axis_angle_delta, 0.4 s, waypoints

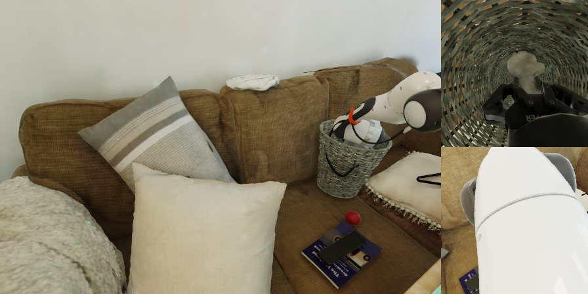R 601 -277 28, 1 26 -97, 91 -39 -9, 53. Camera 60 699 842, 70 -44 -56, -51 -86 3

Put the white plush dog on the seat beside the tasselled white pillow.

position: -0.3 0.0 -0.8; rotation: -0.28 0.44 -0.85 1.1; gripper: 1.3
